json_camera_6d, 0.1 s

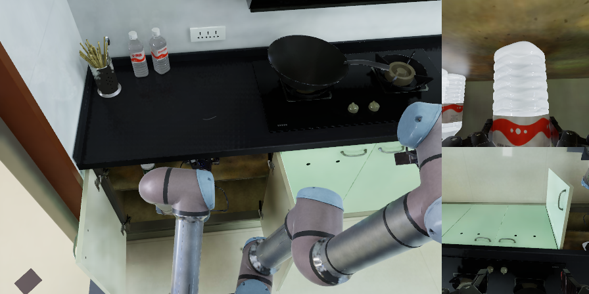R 456 23 824, 4 10 99, -99 11 3, 88. L -76 2 1598, 1 -67 74, -100 -1 1, 68. Camera 1083, 0 -59 -80
{"right": {"position": [0.456, 0.023, 0.824], "rotation": [0.106, 0.989, -0.103, -0.994, 0.109, 0.028], "gripper": 0.088}, "left": {"position": [-0.076, 0.002, 1.598], "rotation": [0.000, 0.744, 0.668, -1.000, -0.007, 0.007], "gripper": 0.068}}

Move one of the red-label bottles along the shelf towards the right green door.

{"right": {"position": [0.456, 0.023, 0.824], "rotation": [0.106, 0.989, -0.103, -0.994, 0.109, 0.028], "gripper": 0.088}, "left": {"position": [0.053, -0.006, 1.611], "rotation": [-0.046, 0.745, 0.666, -0.974, -0.181, 0.136], "gripper": 0.029}}
